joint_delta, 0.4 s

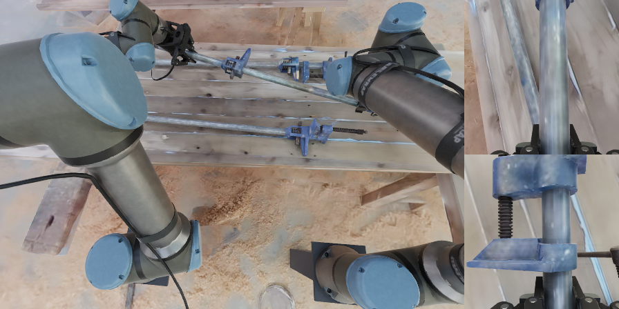R joints -78 -100 -111 -64 80 120, 516 -368 112, -6 -19 -98, -95 30 0, 26. L joints -75 -117 -98 -42 63 122, 708 226 112, 29 -40 -87, -87 27 -42, 26. Camera 67 -1 758, 36 7 -93, 8 -100 -4

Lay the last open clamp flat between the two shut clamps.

R519484513503500499474 L525510477509498506475
